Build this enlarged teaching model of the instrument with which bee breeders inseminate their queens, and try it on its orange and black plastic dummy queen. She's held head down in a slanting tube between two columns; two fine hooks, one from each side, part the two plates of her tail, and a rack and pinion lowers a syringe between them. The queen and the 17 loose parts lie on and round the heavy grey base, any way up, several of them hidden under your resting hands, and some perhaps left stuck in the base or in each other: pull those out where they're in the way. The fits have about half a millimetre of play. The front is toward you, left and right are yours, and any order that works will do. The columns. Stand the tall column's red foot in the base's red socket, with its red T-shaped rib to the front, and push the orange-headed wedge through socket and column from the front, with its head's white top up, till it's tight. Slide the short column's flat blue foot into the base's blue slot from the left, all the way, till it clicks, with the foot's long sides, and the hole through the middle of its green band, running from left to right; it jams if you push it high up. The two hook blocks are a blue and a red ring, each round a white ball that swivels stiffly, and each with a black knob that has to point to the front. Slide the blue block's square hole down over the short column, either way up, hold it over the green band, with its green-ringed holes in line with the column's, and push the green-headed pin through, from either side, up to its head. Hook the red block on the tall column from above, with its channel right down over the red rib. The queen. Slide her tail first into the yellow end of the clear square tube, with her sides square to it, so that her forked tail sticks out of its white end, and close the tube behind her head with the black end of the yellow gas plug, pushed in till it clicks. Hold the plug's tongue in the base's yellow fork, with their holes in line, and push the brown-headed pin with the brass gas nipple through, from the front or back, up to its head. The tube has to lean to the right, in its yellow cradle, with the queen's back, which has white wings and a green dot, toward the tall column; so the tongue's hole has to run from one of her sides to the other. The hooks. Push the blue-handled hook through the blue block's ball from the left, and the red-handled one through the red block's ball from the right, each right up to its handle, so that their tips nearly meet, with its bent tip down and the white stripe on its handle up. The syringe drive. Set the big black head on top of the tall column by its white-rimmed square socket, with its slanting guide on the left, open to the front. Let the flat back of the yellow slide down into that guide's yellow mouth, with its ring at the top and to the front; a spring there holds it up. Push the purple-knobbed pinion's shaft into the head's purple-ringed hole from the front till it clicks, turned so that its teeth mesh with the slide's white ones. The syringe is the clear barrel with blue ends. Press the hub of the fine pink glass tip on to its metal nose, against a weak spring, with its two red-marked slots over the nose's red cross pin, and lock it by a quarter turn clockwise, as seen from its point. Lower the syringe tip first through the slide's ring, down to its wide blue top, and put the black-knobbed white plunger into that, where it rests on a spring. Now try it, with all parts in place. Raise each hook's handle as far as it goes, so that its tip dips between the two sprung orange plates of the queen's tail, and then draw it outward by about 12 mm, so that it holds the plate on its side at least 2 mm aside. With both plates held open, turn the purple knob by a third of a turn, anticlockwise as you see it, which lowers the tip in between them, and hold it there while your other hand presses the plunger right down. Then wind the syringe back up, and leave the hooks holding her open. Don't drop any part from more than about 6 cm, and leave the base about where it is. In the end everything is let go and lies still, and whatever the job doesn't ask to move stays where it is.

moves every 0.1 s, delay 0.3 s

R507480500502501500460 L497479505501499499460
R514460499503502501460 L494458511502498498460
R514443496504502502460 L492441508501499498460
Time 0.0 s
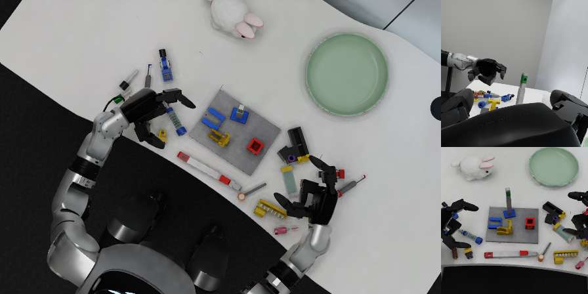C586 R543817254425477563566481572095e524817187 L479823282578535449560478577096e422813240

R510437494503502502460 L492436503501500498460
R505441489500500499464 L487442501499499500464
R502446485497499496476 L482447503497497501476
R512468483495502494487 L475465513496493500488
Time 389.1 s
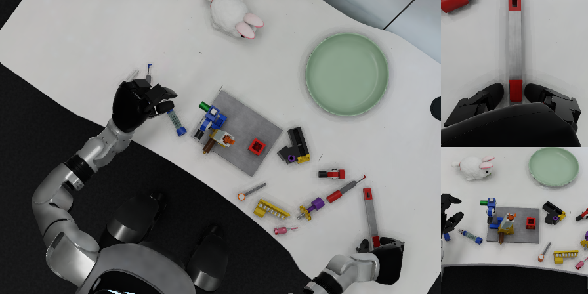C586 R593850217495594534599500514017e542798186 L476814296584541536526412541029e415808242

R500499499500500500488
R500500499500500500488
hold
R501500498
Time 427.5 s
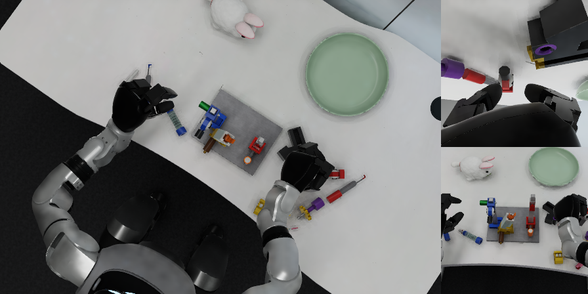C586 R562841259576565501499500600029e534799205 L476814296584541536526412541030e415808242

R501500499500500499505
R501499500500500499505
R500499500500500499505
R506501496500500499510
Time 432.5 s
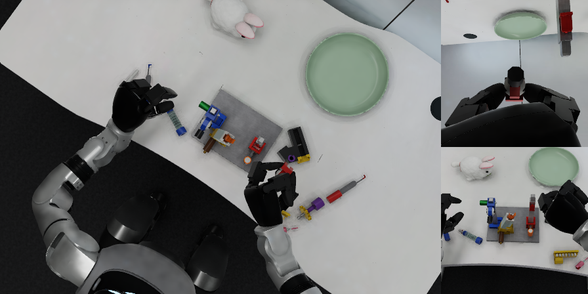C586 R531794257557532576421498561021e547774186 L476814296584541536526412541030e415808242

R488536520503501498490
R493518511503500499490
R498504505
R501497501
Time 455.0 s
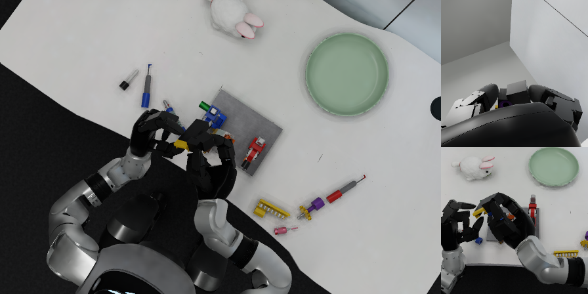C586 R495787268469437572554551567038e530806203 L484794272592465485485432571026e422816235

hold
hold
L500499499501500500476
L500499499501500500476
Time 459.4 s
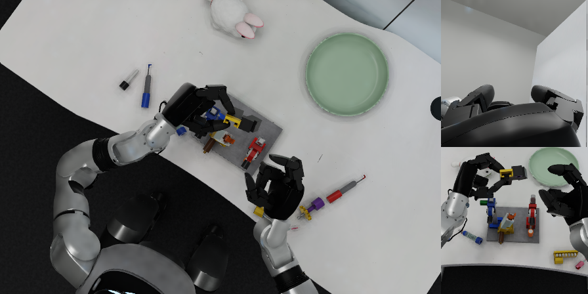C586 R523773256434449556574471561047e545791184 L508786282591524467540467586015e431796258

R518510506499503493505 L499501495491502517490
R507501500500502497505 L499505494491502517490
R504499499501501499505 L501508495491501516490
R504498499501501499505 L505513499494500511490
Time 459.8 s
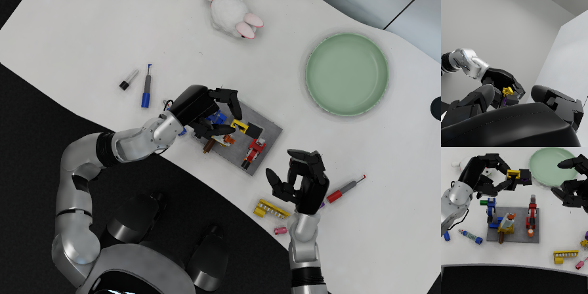C586 R532779260424467556565457562047e546789184 L510787279583538459550485585015e435789261

R504498499501502499505 L509517502496499507490
R503498500500501500505 L511518504499499503490
R503498500501501500505 L511516506
R502499500501501500505 L507508507
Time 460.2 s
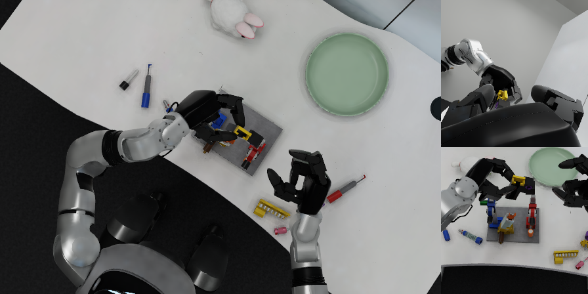C586 R532779260424467556565456562047e546789184 L512792276574547452554501584015e439786262

R502499500500501500505 L503502507502498499490
R500499500500500500505 L500497507502498499490
R500500500500500500505 L500496505
R500500500500500500505 L500496505
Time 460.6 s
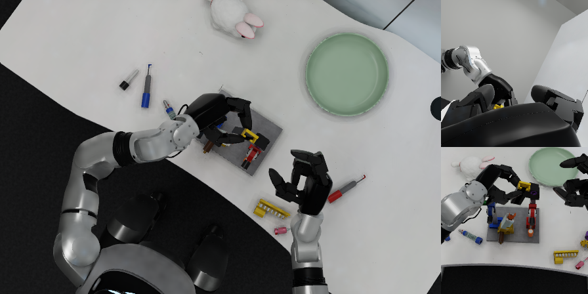C586 R533779260425467557565456561047e546789184 L515797276574548452554502584015e441788262

R500500500500500500505 L500496505
R500500500500500500505 L500496504
R500500500500500500505 L500496503
R500500500500500500505 L500497501
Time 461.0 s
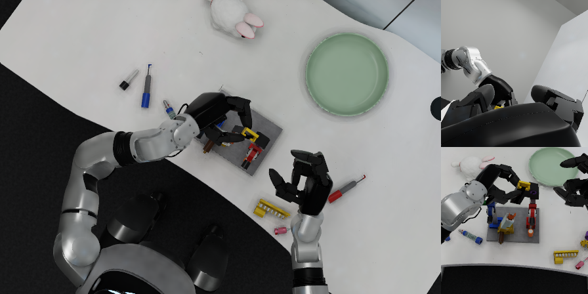C586 R533779259425467557565455561048e546789184 L515798277574548453553502585015e441788262

R500500500500500500505 L500498501
R500500500500500500505
R500500500500500500505
R500500500500500500505
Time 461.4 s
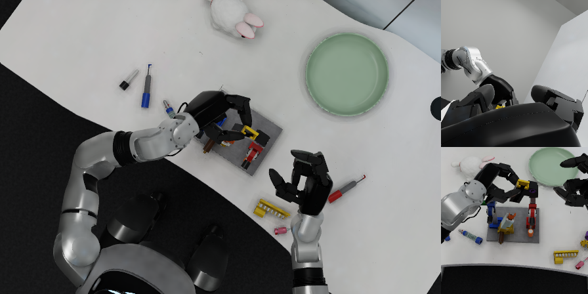C586 R533779259425467557565455561048e546789184 L515797277575548453553501585015e442788262

R500500500500500500505
R500500500500500500505 L500502501499501502490
R500501500500500500505 L501503501498502503490
R500500500500500500505 L501505501499502504490
R500500500500500500505 L500507501500501503490
R500500500500500500505 L500507500
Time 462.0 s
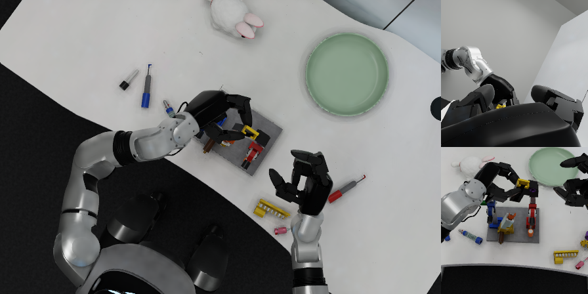C586 R533779259425467557565455561048e546789184 L515796278574548452554502584015e442787262

R500500500500500500505 L500507500500500502490
R500500500500500500505 L500508499
R500500500500500500505 L500509499500500503490
R500500500500500500505 L500507499
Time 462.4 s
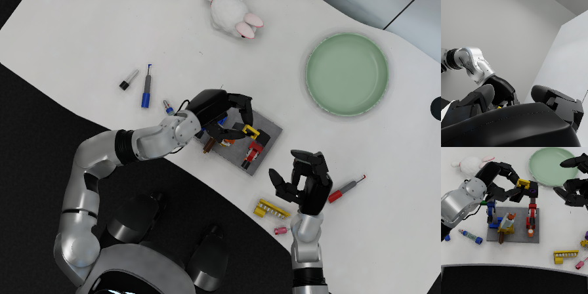C586 R533779259425467557565455561048e546789184 L515797278572550452554502584015e442787262

R500500500500500500505 L500507499
R500500500500500500505 L500504499
R500500500500500500505 L500504499
R500500500500500500505 L500504499
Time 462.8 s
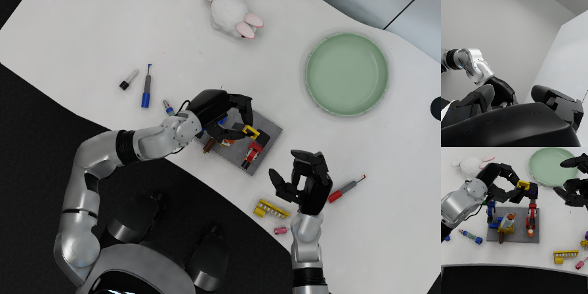C586 R533779259425467557565455561048e546789184 L515799278571551452554503584015e442787262

R500500500500500500505 L500504499
R500500500500500500505 L500503499
R500500500500500500505 L500502500
R500500500500500500505 L499502500
R500500500500500500505
R500500500500500500505
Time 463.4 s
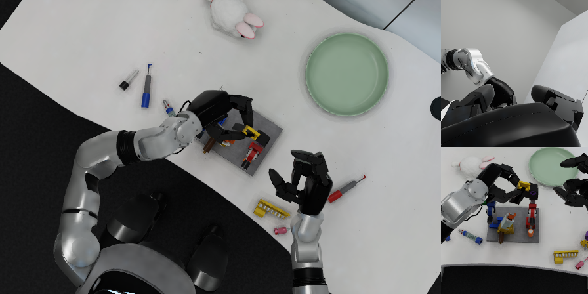C586 R533779259425467557565455561048e546789184 L515799278571552452554503584015e443787262

R500500500500500500505
R500500500500500500505
R500500500500500500505 L500501500
R500500500500500500505 L501504500
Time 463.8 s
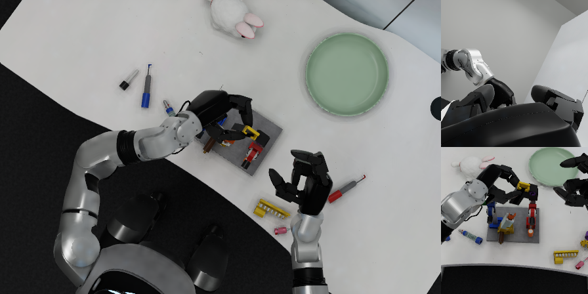C586 R533779259425467557565455561048e546789184 L515800278571552452554504584015e443787262

R500500500500500500505 L501505500501500501490
R500500500500500500505 L501506500
R500500500500500500505 L500504500
R500500500500500500505
R500500500500500500505
R500500500500500500505
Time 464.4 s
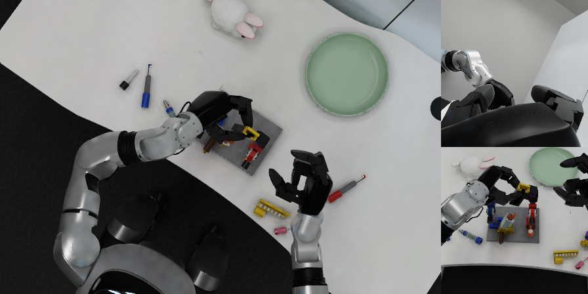C586 R533779259425467557565455561048e546789184 L515802277570553452554504584015e443788262

R500500500500500500505 L501503500
R500500500500500500505 L501505500
L501506500500500501490
L501506500
L500504500
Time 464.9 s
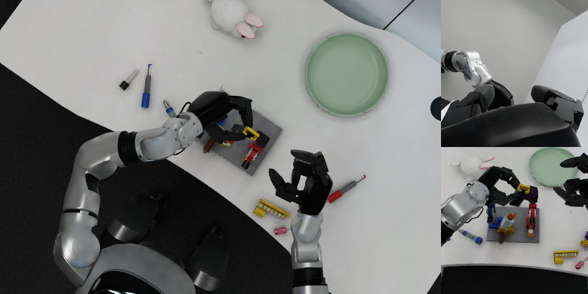C586 R533779259425467557565455561048e546789184 L515803278570553452554504584015e443788261

L500503500
L500503500
L499502501
L499503500
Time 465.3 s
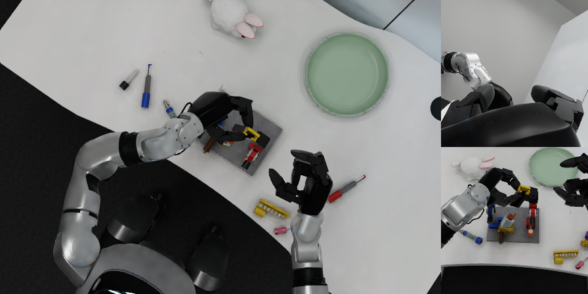C586 R533779259425467557565455561048e546789184 L515803277570553452555504584015e443789261

L499503500
L499502500
L499502500
L499502501
L499502501
L499502500
hold
L500503500
L500505500
L500504500
L500504500
L499504500
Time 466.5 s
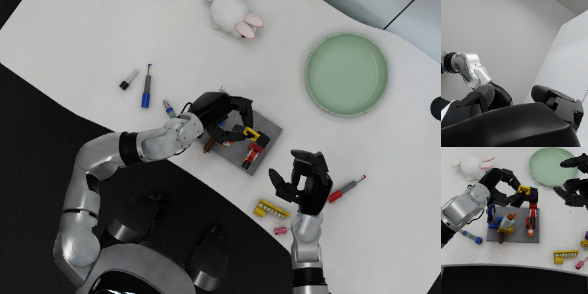C586 R533779259425467557565455561048e546789184 L515804277570553452555503584015e443789261

L499504500
L500504500
L499504500
L499504500
L499504500
L499504500
L499504500
L499504500
L499504500
L499504500
L499502500500500501522
L500501500500500500522
L500501500500500500516
L502495500500501498512
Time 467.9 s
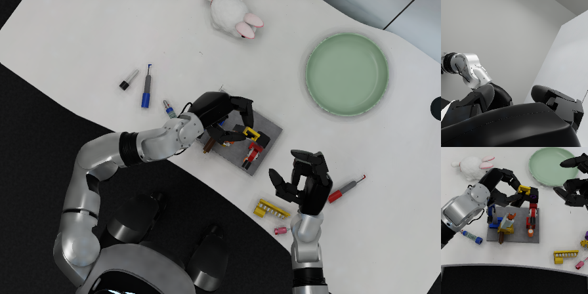C586 R533779259425467557565455561048e546789184 L516804278570553452555503584015e443789261

L502494499501501498509
L503493499501501498507
L502494499501501498506
L502494500501500498505
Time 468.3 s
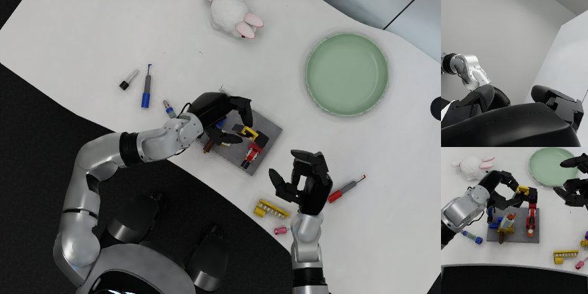C586 R533779259425467557565455561048e546789184 L515806278569554452554506584026e443789261

L502496499500500498505
L501498500500500499505
L500499499500501500505
hold
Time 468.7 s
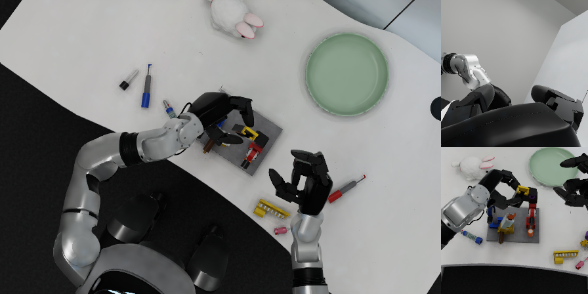C586 R533779259425467557565455561048e546789184 L515805278570553453554504584027e443789261

hold
hold
hold
R476507496497489491508 L494496504
